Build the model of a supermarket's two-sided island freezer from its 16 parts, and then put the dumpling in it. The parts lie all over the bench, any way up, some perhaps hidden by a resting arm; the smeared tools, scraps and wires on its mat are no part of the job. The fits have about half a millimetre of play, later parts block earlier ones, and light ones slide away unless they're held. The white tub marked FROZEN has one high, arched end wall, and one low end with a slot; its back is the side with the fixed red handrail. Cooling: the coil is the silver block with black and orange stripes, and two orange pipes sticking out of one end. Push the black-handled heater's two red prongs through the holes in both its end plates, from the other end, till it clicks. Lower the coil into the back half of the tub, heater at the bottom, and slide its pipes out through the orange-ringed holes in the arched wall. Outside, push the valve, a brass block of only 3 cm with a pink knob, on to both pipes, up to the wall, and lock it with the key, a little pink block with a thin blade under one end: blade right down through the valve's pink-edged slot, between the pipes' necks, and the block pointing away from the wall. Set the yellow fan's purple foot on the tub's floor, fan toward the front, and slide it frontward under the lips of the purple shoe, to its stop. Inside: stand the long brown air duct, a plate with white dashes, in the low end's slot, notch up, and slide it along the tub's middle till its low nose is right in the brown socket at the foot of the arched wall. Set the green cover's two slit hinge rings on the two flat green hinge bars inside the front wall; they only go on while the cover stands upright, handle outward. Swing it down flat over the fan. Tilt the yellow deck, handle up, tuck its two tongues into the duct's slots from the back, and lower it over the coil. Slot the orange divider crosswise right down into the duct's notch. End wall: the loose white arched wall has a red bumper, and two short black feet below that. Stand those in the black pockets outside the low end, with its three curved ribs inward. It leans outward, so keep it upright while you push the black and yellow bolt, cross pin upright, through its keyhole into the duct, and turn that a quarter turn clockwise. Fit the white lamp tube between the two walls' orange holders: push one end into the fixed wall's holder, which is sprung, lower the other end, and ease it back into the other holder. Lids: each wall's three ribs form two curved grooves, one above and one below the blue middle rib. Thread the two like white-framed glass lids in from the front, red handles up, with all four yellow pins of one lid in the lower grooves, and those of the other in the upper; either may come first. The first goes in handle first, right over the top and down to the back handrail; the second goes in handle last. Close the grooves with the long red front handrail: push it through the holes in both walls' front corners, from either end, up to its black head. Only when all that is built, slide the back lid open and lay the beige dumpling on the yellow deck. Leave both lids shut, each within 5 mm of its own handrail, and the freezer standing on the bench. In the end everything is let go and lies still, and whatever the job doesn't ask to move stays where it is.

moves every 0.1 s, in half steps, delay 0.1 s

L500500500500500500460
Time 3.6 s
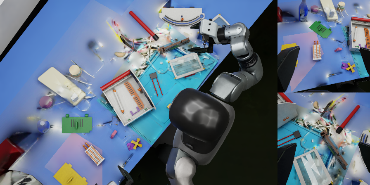C580 R556754347419559505514511598082e608749316 L482734234453558567579494561082e542722191

L500500500500500500460
L500500500500500500460
L500500500500500500471
L500500500500500500483
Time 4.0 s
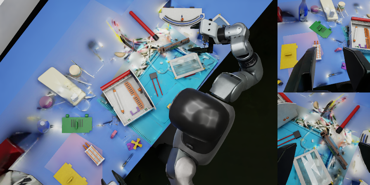C580 R556754347419559505514511598082e608749316 L482734234453558567579494561030e542722191

L500500500500500500495
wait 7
Le500502500
L497504499502498499500e497506499
L493510500506496498500e497510499
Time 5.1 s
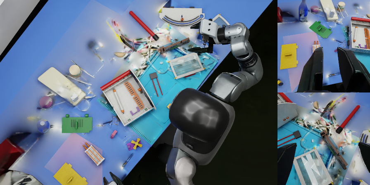C580 R556754347419559505514511598082e608749316 L482734234453557567579494561019e542722191

L489516502509494496500e494516499
L486522504511492495500e493522500
L483526507513492494500e490528499
L482534509516490492500e487532502
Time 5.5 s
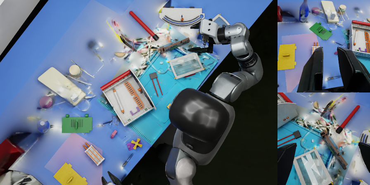C580 R556754347419559505514511598082e608749316 L480736235451554568576489564019e540726191

L480542513517490489500e485536503
L481548522517490486500e482540505
L481552529516492484500e476542507
L484556537517494482500e473544511
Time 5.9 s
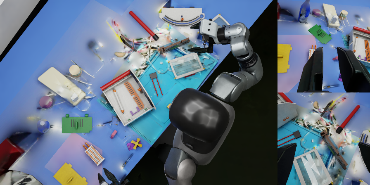C580 R556754347419559505514511598082e608749316 L475742237449549571571478567019e537733191

L488560544514496478500e470544513
L492562553512498478500e468544517
L496562563510502479500e463544520
L500562572507506478500e461542524
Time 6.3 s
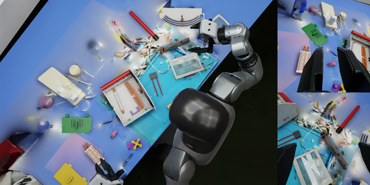C580 R556754347419559505514511598082e608749316 L472751245451547574566465566019e531742194

L507560582504510478500e456540527
L514558587500512478500e453536531
L522554591497516481500e453534534
L530550593493520483500e452530537
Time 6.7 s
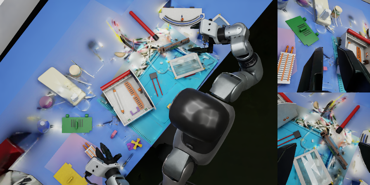C580 R556754347419559505514511598082e608749316 L471760257458549577564456563019e525748198

L535546592490522485500e452524539
L542542588486524490500e451520542
L545538583483526492500e452514544
L547532577479528497500e452510544
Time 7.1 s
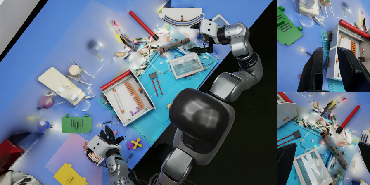C580 R556754347419559505514511598082e608749316 L475767273470555578567454558019e516753206

L547528570478528503500e453504545
L547526560476526507500e457500543
L546524551475526509500e460496541
L542520544474526512500e462492540
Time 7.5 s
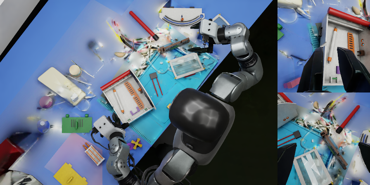C580 R556754347419559505514511598082e608749316 L482773287481566573577464552019e506754215

L536516536477524516500e466490539
L530514528478522517500e469488537
L526512521478520517500e472488533
L522508519481518518500e475486531
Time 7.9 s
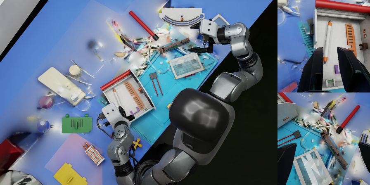C580 R556754347419559505514511598082e608749316 L487776292484573566585477547019e501753221

L517504515482516517500e477486527
L512502511485514517500e482486524
L510500508488512515500e486488519
L506498506493510512500e490492514
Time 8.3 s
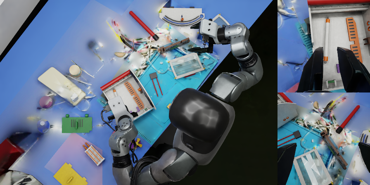C580 R556754347419559505514511598082e608749316 L489778295481580558591492541019e496750226

L504494507497508507500e492494510
L503490508499506506500e494496506
L502490506502504506500
L502490506
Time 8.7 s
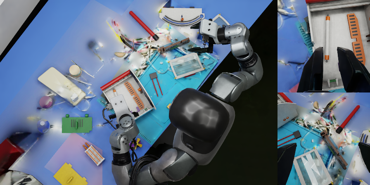C580 R556754347419559505514511598082e608749316 L490779295480581555592496539019e496750227

L502490506
L500488507
L500488507
L500488507
L500488507
L500488507
L500488507
L500488507
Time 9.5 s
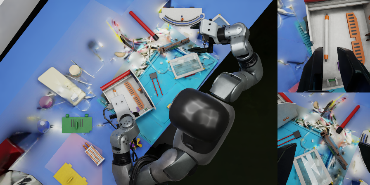C580 R556754347419559505514511598082e608749316 L491779295480581555592496538019e496750227

L501492504
L499496503
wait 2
L496510508
L492522517
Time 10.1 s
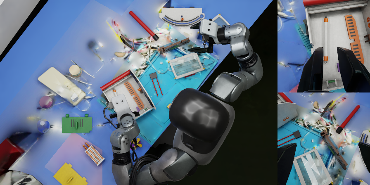C580 R556754347419559505514511598082e608749316 L491778295480580556593497537019e495750228

L489530519
L488536518
L488536518
L488536518
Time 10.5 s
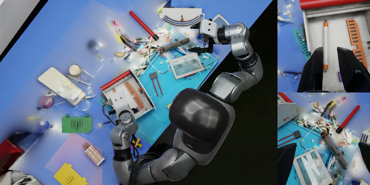C580 R556754347419559505514511598082e608749316 L489782299480580557593497537019e497753231

L486534519
L486530522
L485528524
L486528526
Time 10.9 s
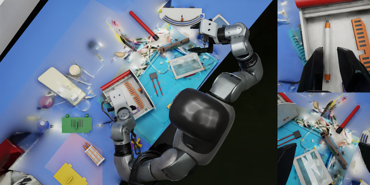C580 R556754347419559505514511598082e608749316 L487789302480581556593497537019e497755234

L491518518
L493516514
L493516514
L492516517
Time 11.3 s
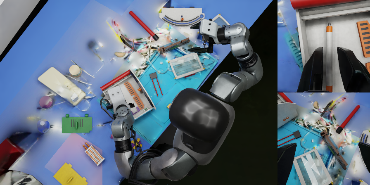C580 R556754347419559505514511598082e608749316 L486793305480581555593497537019e498755236

L494510513
L495508511
L496506512
L496508515
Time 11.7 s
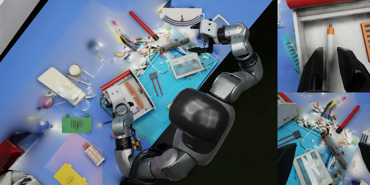C580 R556754347419559505514511598082e608749316 L485796307480581555593497537019e498756237

L496510515
L496508512
L497504509
L497500507
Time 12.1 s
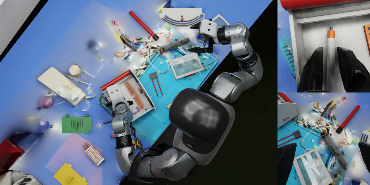C580 R556754347419559505514511598082e608749316 L485797308480581556593497538019e498756239

L501500504
L499500503
hold
L501500502500500500481
